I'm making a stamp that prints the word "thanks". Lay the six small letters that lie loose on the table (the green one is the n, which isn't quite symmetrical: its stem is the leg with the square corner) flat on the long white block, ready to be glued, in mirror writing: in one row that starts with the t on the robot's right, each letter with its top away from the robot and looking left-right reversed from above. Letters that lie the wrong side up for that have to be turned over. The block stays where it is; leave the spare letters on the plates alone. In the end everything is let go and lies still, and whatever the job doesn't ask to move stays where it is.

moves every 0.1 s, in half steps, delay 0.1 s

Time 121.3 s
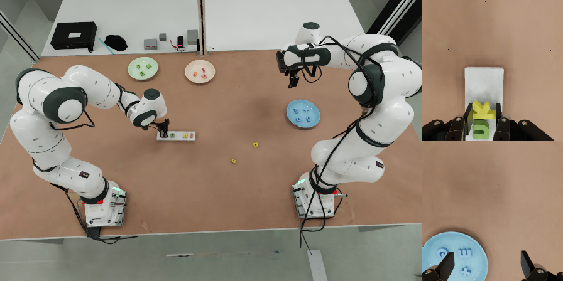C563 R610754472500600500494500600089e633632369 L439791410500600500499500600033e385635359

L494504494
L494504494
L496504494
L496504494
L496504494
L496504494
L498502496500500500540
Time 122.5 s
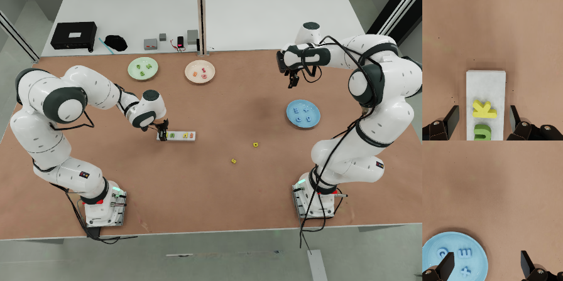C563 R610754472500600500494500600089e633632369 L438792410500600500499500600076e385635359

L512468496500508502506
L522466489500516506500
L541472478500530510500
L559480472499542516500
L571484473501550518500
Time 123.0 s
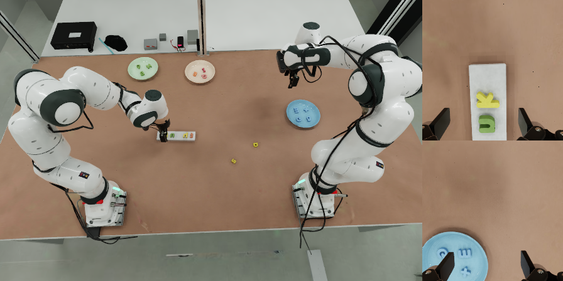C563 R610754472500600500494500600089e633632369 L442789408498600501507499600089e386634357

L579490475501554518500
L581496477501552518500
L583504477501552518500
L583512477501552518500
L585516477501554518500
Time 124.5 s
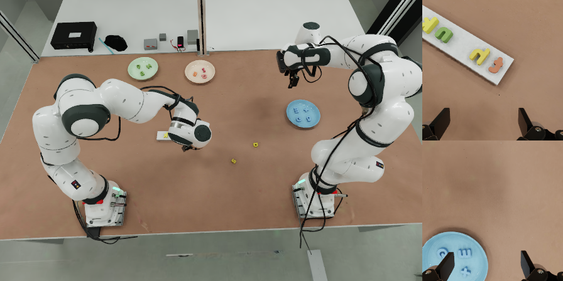C563 R610754472500600500494500600089e633632369 L482785391485593534587497548089e406642355

L587512476511552512500
L587512476513552513500
L587512476514552511500
L587512476514552511500
L587512478514552509500
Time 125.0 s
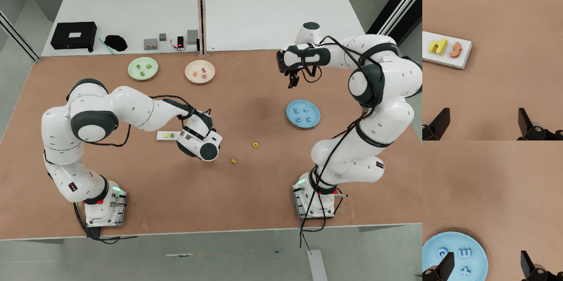C563 R610754472500600500494500600089e633632369 L496785386495588547599497517089e413645353

L585512477516552509500
L585514479516552507500
L585514479516550505500
L583514479514548503500
L581516479512546502500
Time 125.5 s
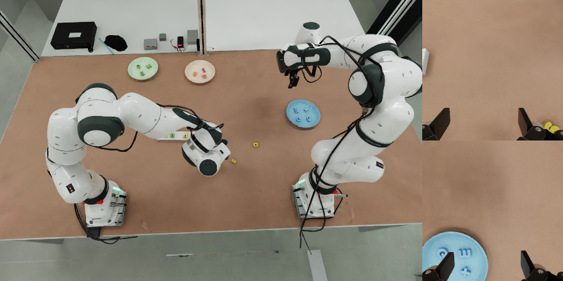C563 R610754472500600500494500600089e633632369 L510785380511582557599498484089e418648351

L577516481510542502500
L575516483510540500500
L571514485510538500500
L567514487510536500500
L563514489508532500500
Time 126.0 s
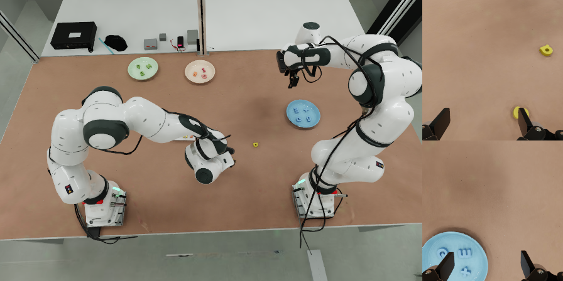C563 R610754472500600500494500600089e633632369 L521785376528576558591498458089e421650350

L559514488508530500500
L554526490506526500500
L550536492506524500500
L540536496504516500500
L538540498502512500500
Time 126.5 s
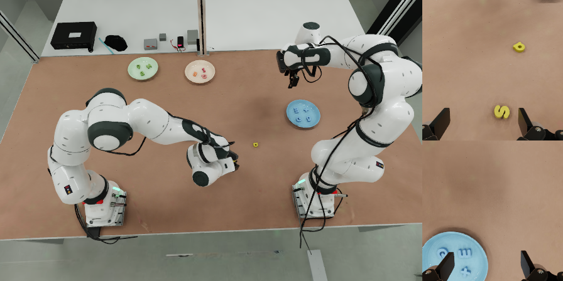C563 R610754472500600500494500600089e633632369 L528786373539573556582500442089e423653350

L538538498500510498500
L536532499500508498500
L532530499500506498500
L530528499500506498500
L528526499
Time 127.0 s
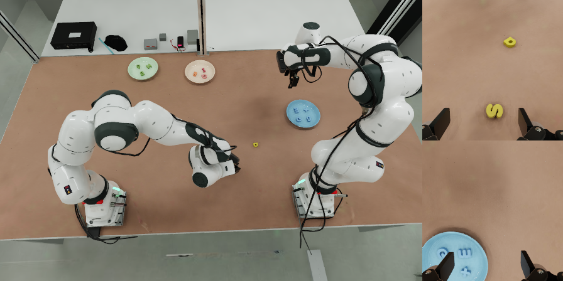C563 R610754472500600500494500600089e633632369 L531790372543572555578501437089e426656351

L528526499500504498500
L526526501
L524524501
L522524503
L520520503
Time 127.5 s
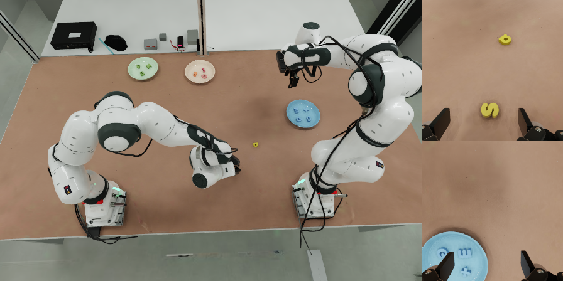C563 R610754472500600500494500600089e633632369 L532792371545571554576501435089e427658352

L520518505
L518516505
L518514505
L518514505
L518514503
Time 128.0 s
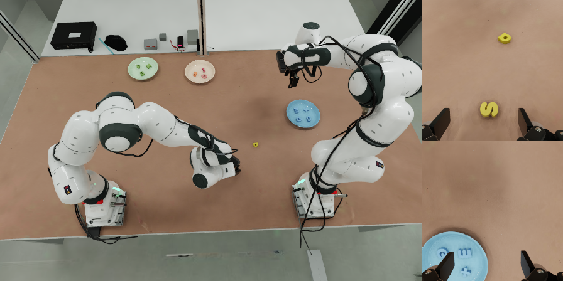C563 R610754472500600500494500600089e633632369 L533793371545571554576501435089e428659352

L516514503
L512512502
L506506500
L502500500
L500496500
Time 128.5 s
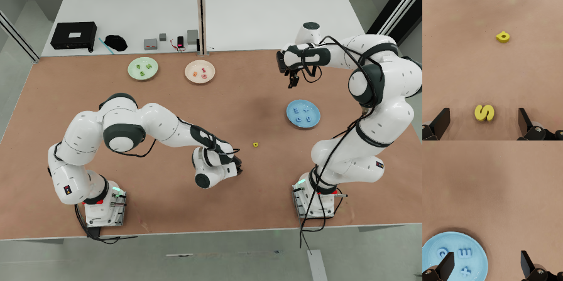C563 R610754472500600500494500600089e633632369 L535796372545571553576500435089e430661353

L498492500
L498494500
L498494500
L496494500
L496494500
L496494500
L496494500
L496494502
L496496502
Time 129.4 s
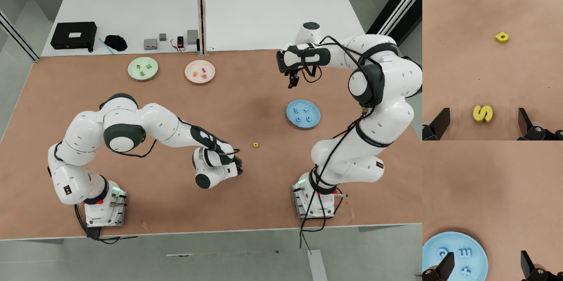C563 R610754472500600500494500600089e633632369 L535796372545571554576500435089e430661353

L496496502
L496494502500500500460
L496494502500500500460
L496494502500500500460
L494496502500500500460
L494498502500500500460
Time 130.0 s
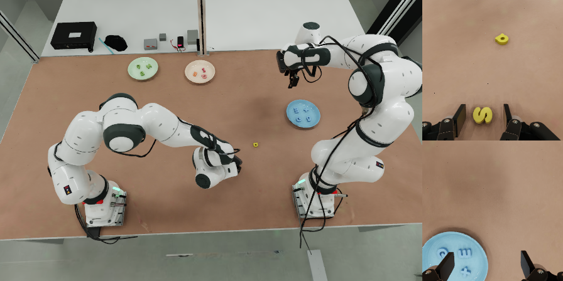C563 R610754472500600500494500600089e633632369 L535795372546571554576500435050e430661353

L494500500500500500460
L496500502500500500471
L498500500500500500476
L500500500498500500476
L500500500498500500476
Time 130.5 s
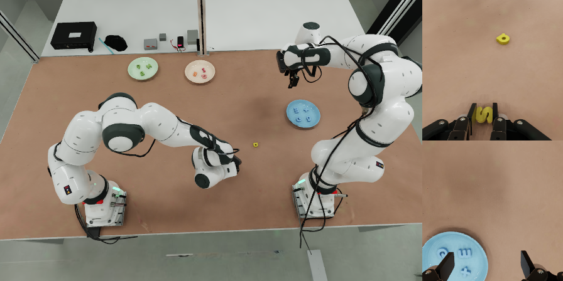C563 R610754472500600500494500600089e633632369 L535795372545571554576501435024e429660353

L502492498
L502486498
L500470498
L500458498
L490456502496502504490
L482458507492502508490
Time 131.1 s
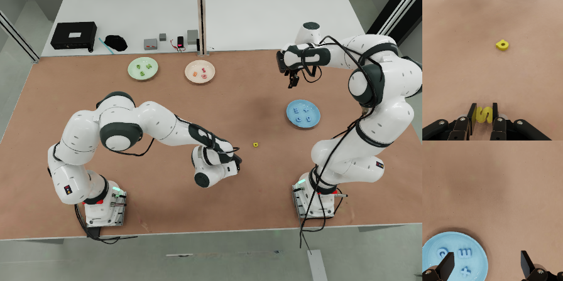C563 R610754472500600500494500600089e633632369 L535791373547570554576500435024e427659353

L465470519485504513490
L457480528481506517490
L444490540477510523490
L436498545473512527490
L430500551471514529490
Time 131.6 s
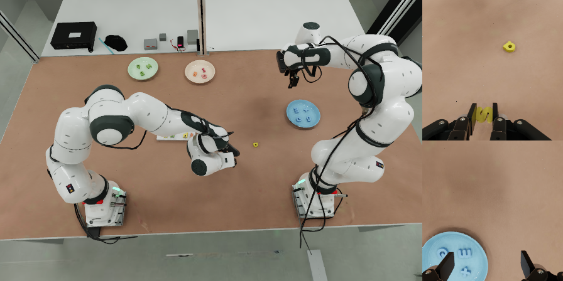C563 R610754472500600500494500600089e633632369 L529786377543578546573500431024e421653356

L428500555469516531490
L444500542475512523490
L446498542475514523490
L444498538473514525490
L457496528477514521490
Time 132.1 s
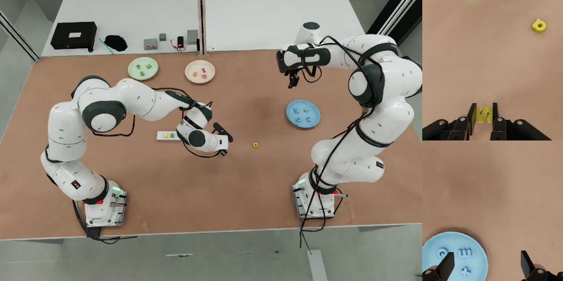C563 R610754472500600500494500600089e633632369 L516786388531591529567502426024e412650364

L450494540477514523490
L444496546475514527490
L454498536477512523490
L456500540475512523490
L456504544473514525490
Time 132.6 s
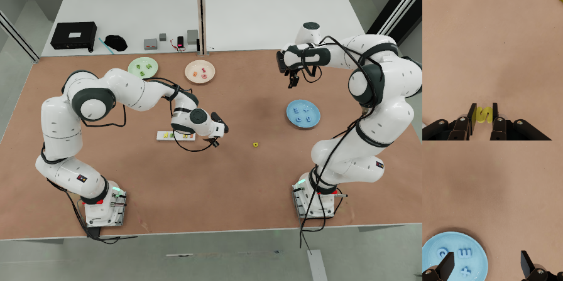C563 R610754472500600500494500600089e633632369 L504785397516597516559503420024e402650372

L471506535475512521490
L474506543473512523490
L474510547471512525490
L486512537471510521490
L486512541469510521490
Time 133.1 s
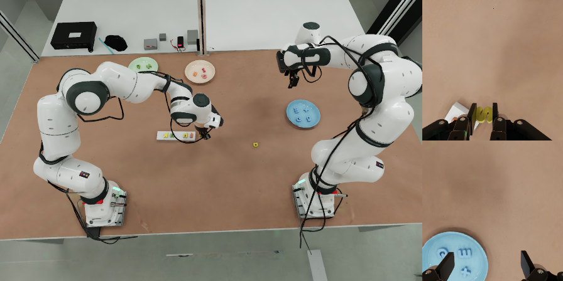C563 R610754472500600500494500600089e633632369 L490784406497600506552507415024e397651376

L480514545467512523490
L491514534471510517490
L488514540471510519490
L480516541469510523490
L472516547469512527490
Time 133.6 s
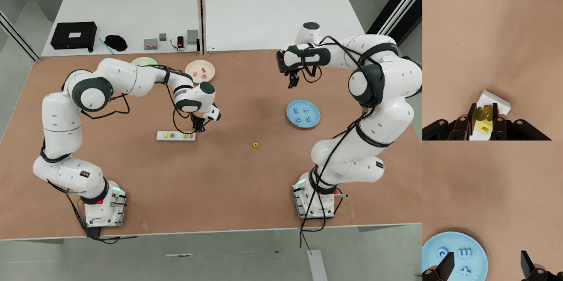C563 R610754472500600500494500600089e633632369 L479784415478598497544507410024e398656381

L472518553469512529490
L476522549471510527490
L480524545473510527490
L484524541475510525490
L484524539477510525490
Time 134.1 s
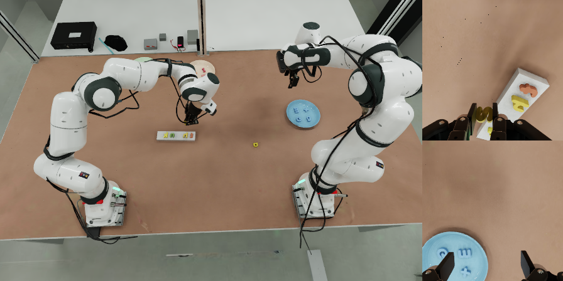C563 R610754472500600500494500600089e633632369 L467782425457590489535505407024e402664386

L486524539479510523490
L486526541483510521490
L488528542485510519490
L488528540485510517490
L493528536487510515490
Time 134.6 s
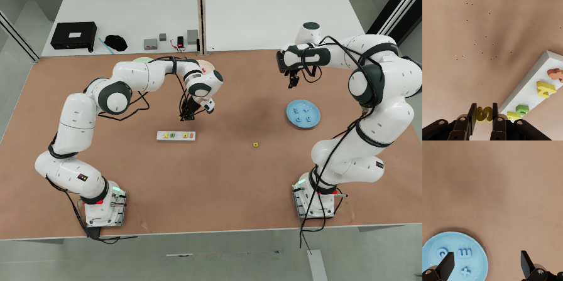C563 R610754472500600500494500600089e633632369 L459782432442580485530503405024e408673388

L495526532487510515490
L497526528489508514490
L499526524490508512490
L503536520490506510490
L503544518490506508490
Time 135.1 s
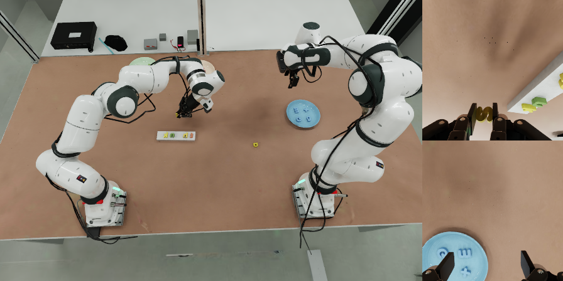C563 R610754472500600500494500600089e633632369 L454782437434573485526503403024e412680388

L507550514492506506490
L510552510492506504490
L512548506492504502490
L514544505492504500490
L514538503494502500490
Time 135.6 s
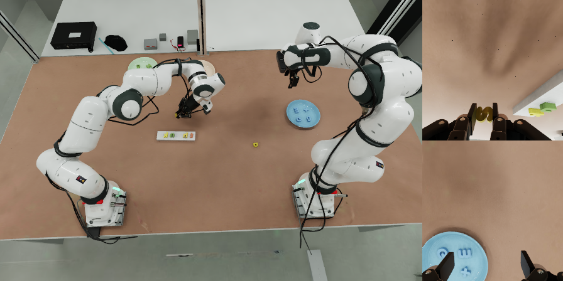C563 R610754472500600500494500600089e633632369 L453786438431571485524502403024e414685389

L514534503494504500490
L516532503494504500490
L516530503494504500490
L514532503494504500490
L512536500494502500490
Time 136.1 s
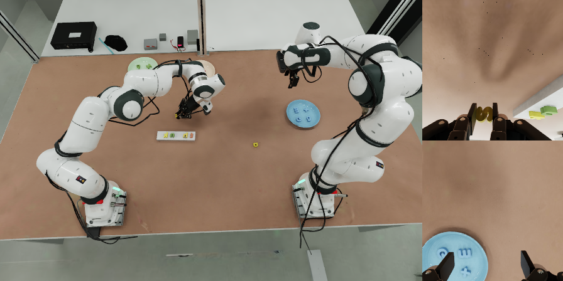C563 R610754472500600500494500600089e633632369 L453788438431571484524502403024e415686389

L510540498494502500490
L510544498494502498490
L512544496494502498490
L512544496
L514540499
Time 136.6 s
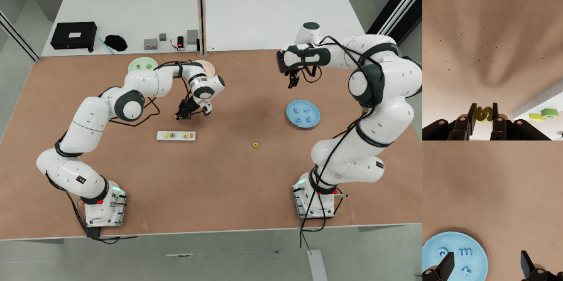C563 R610754472500600500494500600089e633632369 L452789438430570484524501403024e415687389

L514538501
L514536501
L514534501
L514534501
L512530500
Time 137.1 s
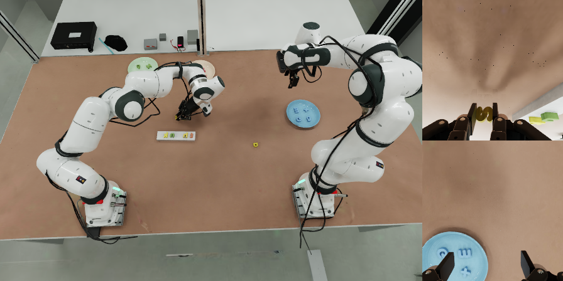C563 R610754472500600500494500600089e633632369 L452791438431570484524501403024e415688389

L512520500
L510510500
L506500502
L502494500
L498492500
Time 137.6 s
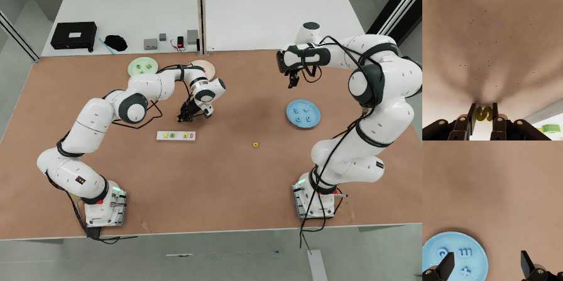C563 R610754472500600500494500600089e633632369 L454795438431571484523500403024e417691389

L496494496
L496496494
L494496494
L496496494
L496496494
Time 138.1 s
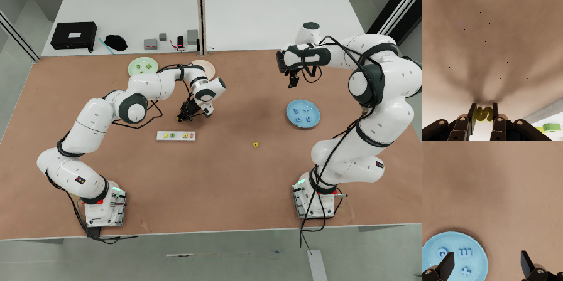C563 R610754472500600500494500600089e633632369 L454795438431571484523500403024e417691389

L498498494
L498498496
L498498496
L498498496
hold
hold
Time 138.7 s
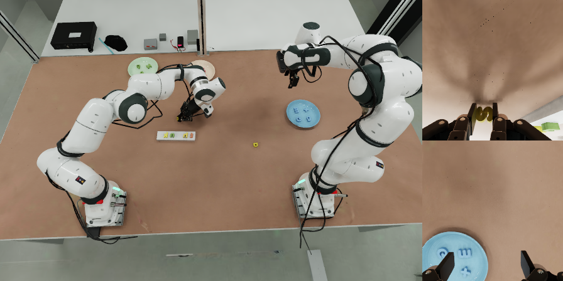C563 R610754472500600500494500600089e633632369 L454795438431570483523499403024e417691389

hold
hold
L498498500502500500540
L498498500502502500540
L498496500502502500540
L500496500502500500540
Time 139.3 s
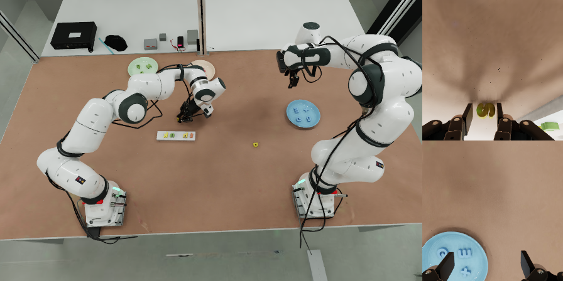C563 R610754472500600500494500600089e633632369 L454795437431570483523499403042e416691389

L500490502504500492540
L500486502507500482527
L500484500509500468513
L496480496510498456500
L492482492510498450500
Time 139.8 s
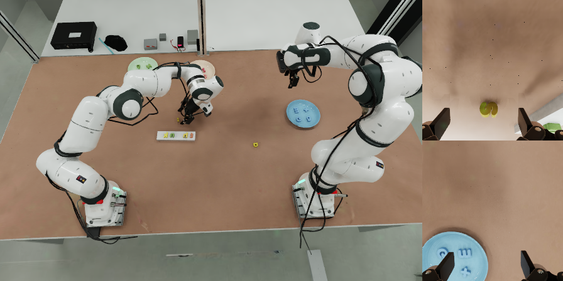C563 R610754472500600500494500600089e633632369 L455794439438577486522500402089e411684390

L487484487512498448500
L487490483512498448500
L489492480512500448500
L495494480512500448500
L501492482514500449500
